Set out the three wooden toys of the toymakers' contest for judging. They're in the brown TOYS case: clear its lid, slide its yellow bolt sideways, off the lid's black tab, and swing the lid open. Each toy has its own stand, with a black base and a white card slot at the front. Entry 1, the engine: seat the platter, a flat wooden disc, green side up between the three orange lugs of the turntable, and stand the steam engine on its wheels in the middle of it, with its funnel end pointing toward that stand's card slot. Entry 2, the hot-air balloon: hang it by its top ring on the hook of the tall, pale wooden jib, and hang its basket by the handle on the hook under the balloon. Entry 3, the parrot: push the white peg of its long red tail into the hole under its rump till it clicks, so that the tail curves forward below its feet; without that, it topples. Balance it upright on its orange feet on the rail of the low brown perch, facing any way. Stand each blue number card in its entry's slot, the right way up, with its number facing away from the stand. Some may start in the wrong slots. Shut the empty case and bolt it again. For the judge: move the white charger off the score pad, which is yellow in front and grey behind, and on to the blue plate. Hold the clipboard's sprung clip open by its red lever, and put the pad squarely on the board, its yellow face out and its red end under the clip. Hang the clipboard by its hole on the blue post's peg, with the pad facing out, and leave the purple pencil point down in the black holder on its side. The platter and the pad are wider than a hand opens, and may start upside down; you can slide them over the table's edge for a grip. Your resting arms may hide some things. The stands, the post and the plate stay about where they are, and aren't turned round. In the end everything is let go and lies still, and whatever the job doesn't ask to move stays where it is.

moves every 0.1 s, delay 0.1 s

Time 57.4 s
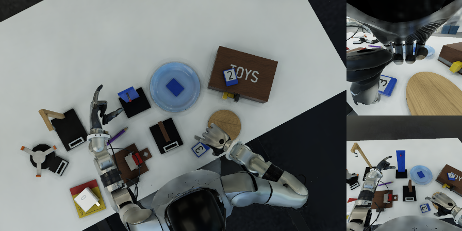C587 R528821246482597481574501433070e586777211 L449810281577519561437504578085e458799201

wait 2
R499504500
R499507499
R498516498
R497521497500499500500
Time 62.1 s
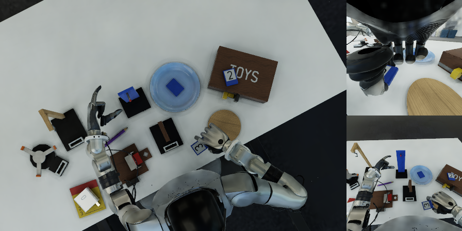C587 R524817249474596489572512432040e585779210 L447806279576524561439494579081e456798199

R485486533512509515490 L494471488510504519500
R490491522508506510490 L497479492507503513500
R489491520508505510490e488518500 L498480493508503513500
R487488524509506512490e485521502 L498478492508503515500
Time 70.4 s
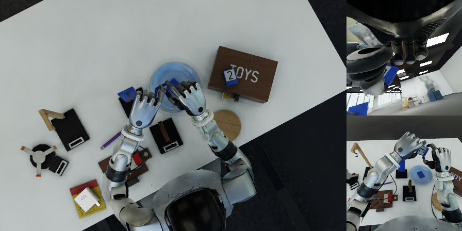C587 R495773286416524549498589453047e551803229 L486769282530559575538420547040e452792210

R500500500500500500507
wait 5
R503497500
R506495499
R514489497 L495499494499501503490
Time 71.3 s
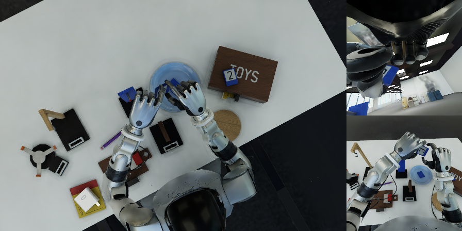C587 R495773286416524549498589454052e552803229 L486769282530559575538420547040e452791210

R521485495499499501500 L489498488498503505490
R522487492496497502500 L481497477496505509490
R519490491494495504500 L477497471495507511490
R514494492494496504500 L481497474496506509490
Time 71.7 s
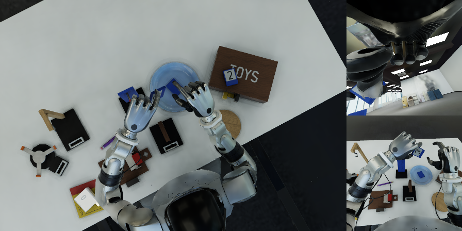C587 R502769284415525546498587450052e556802227 L480769276525566571549428549040e446788205

R510500492491494505500 L483498472495508510490
R507505490487491506500 L483501469494508512490
R505505492489492505500 L485501475495506510490
R505505491489492505500 L490503475495507511490
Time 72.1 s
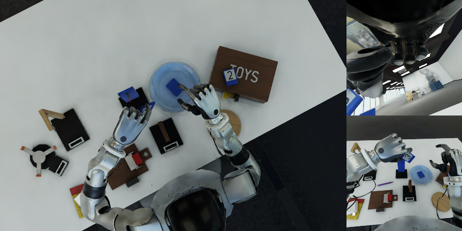C587 R505770282411525538498581441052e559802224 L475770268521573565561438549040e439782198

R506507490487491506500 L489507472494508513490
R507509488483489507500 L489513467493509517490
R506508487483488508500 L494515467493510517490
R506508487483487509500 L500518470494510518490
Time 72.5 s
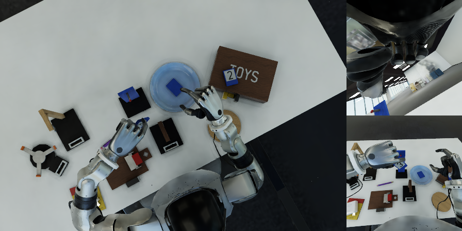C587 R506773278406524524499569428052e561801221 L471774258513581557576455547040e436776191

R506509487483487509500 L503521471494510518490
R507510488483488508500 L508526474494509518490
R507511488482489508500 L509529476494508519490
R506507492488492505500 L507521485496505513490
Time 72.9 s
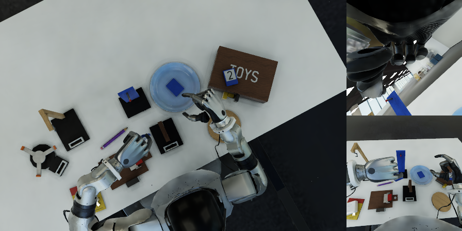C587 R508776274402517505505554416052e564800217 L473782248501586551589476539040e435773186

R505506493489493505500 L509523487495505512490
R505507493488492505500e502499493 L513528487495505513490
R505507493488493505500 L515527487495505512490
R506507493488493505500 L517528490496505512490
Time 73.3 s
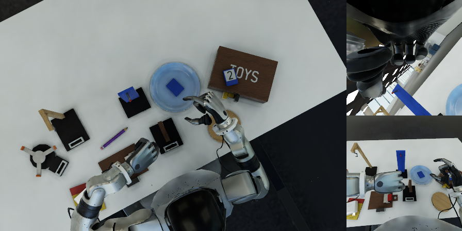C587 R509779271401511494510542410052e565800215 L478791243490588547594493532040e435775187

R506507492488493505500 L520530491496505512490
R506508492488493506500 L522532491496505512490
R506508491487492506500 L524533494496504511490
R506508491486491506500 L525534497496504510490
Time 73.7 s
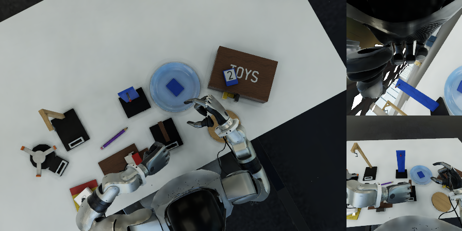C587 R510781269401503485516530406052e566799213 L485800240481587545596508525040e438781192

R506507492488492505500 L522529498497503508490
R507508491487492506500 L518527504497501506490e522524514
R507509491485491507500 L515524510497500505490e521520514
R506507493488493505500 L511518509497500503490
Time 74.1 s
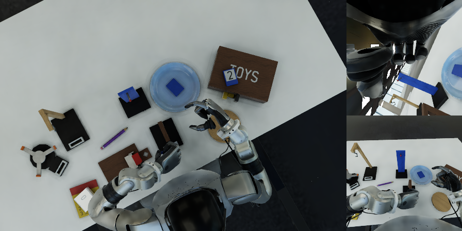C587 R512784265404494475524517404052e567798211 L494808241477586545597515521040e444789198

R506507492487492506500 L504514506498500503490
R507509490485491506500 L504510505
R508510489483490507500 L505507504
R507509490484490507500 L503505502
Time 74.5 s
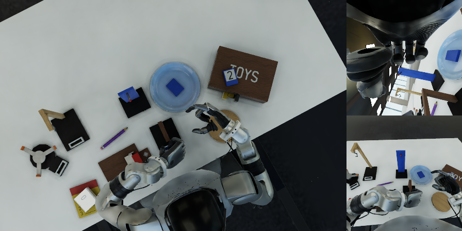C587 R513787262407482467533504406052e568798210 L496812244474586545596518521040e448792201

R506508492487492506500 L501503500
R506507493488494505500 L501501499
R506507494489495504500 L501501499
R505506494489494504500 L501501499
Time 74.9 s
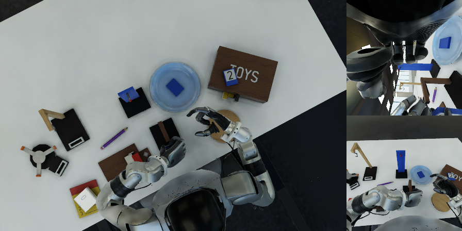C587 R514789260412471462542494409052e568797209 L496813244474586545596519521040e449792202

R505506495491495503500 L501501499
R504505495492496503500 L501501499
R505505495492496503500
R504504496494498502500
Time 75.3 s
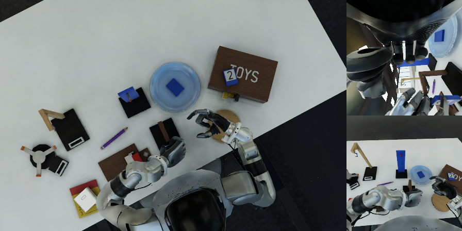C587 R515791258416464459547488413052e569797209 L496813244474586544596519521040e449792202

R503502498496499501500
R502501499
R502501500
R503500500
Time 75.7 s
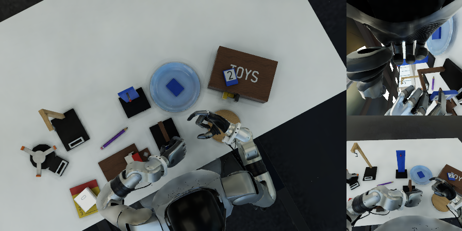C587 R515791258417462459549485414052e569796208 L496813244474586544596518521040e449792202

R503500500
R502500500
hold
hold
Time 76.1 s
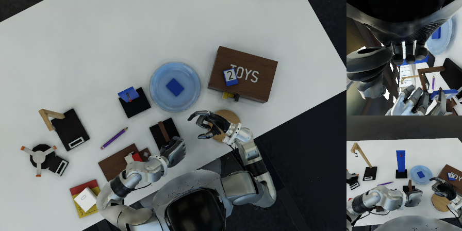C587 R516791258417461459549485414052e569796208 L497813244474586544596518521040e449792202

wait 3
L501500499
L501500499500500499490
L501501499500501498490
L501501499501501497490
L500505500
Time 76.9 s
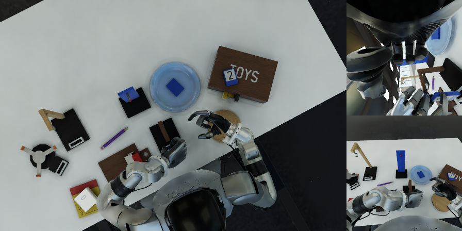C587 R516791258417461460549485414052e569796208 L498814243477587543597516519040e449793201

L498508501
L498506502
L498507502
L498508501
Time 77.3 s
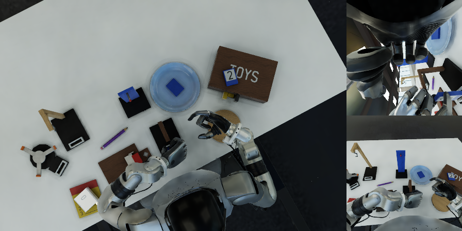C587 R516791258417461460549484414052e569796208 L498816243478587544597514520040e450794199

L498509500
L499507500
L498508499
L497509499499500503490
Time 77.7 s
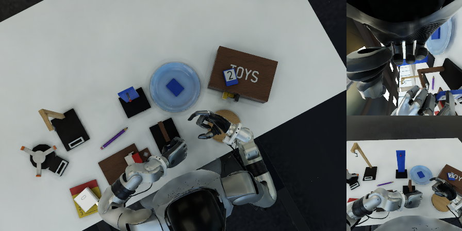C587 R516791258417461460549484414052e569796208 L498817244480587546597512519040e450794198

L496509498498500503490
L496508498498500503490
L496508497498499503490
L496508497498499503490
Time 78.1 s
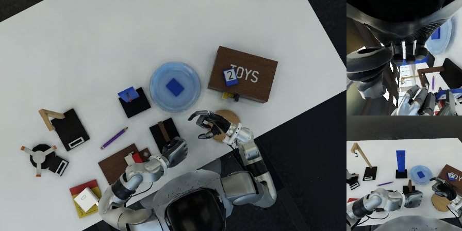C587 R516791258417461460549484414052e569796208 L499817244481586547597511519040e450794198

L495507497498499503490
L495507497498500504490
L496507497498500504490
L496508497498500504490
L496507497498500503490
L495507497498500503490
L495507497498500503490
L495508496497500504490
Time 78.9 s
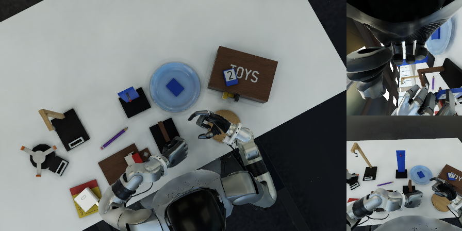C587 R516791258417461460549484414052e569796208 L499817245481586547597511520040e450794198

L495508496497500504490
L496506497498500503490
L496503498498499503490
L497499498499500502490
L498495499
L498492498
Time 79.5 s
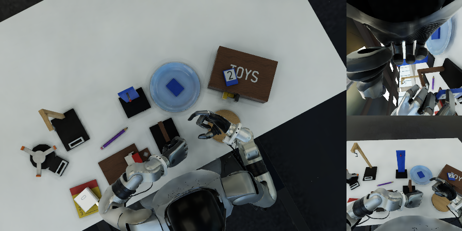C587 R516791258417461460549484414052e569796208 L499817244480587546597512520040e450794198

L497490499
L498491498
L496494499501500501490
L497496499
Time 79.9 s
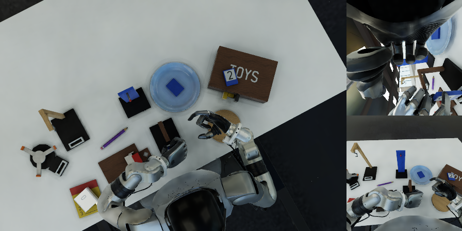C587 R516791258417461460549484414052e569796208 L498814244479587545597514519040e449793200

L498497500
L498498501
L498499501
L498499501
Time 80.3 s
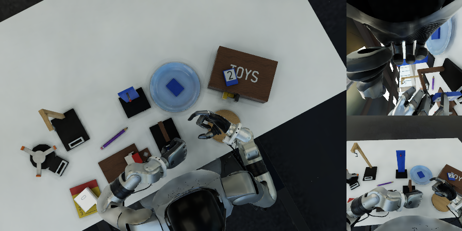C587 R516791258417461460549484414052e569796208 L497814243479587545597514519040e449793200

L498499501
L499498501
hold
hold
hold
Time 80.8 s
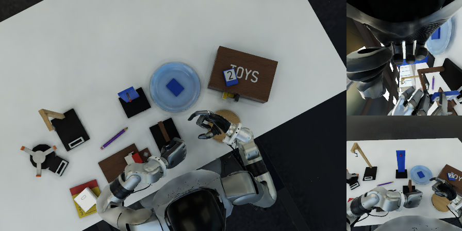C587 R516791258417461460549484414052e569796208 L497814244478586546597514519040e449793200

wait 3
L500502500
L500504500500501499490
L500507500
L499510500
L499509501
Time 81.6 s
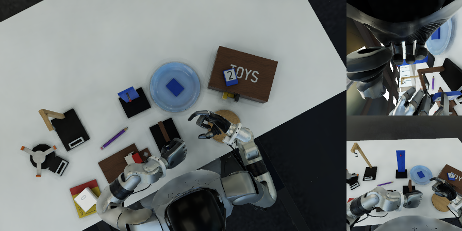C587 R516791258417461460549484414052e569796208 L498814243480586546597513518040e449793199

L499510500
L500511499
L500510499
L500508499
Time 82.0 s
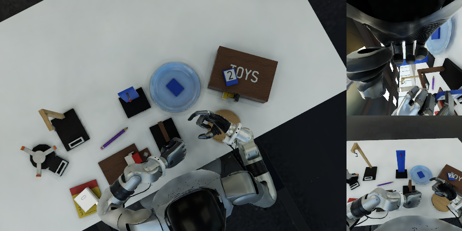C587 R516791258417461460549484414052e569796208 L497817244480586547598513518040e449794197

L499509498
L499509498
L500505498
L500504498
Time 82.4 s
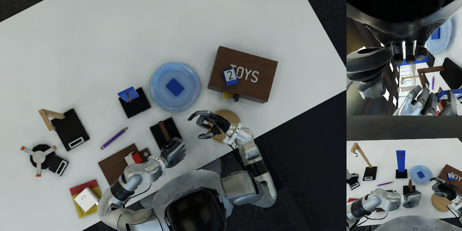C587 R516791258417461460549484414052e569796208 L497818244480586547597513518040e449794197

L500504498
L500504498
L500504498
L500503498
hold
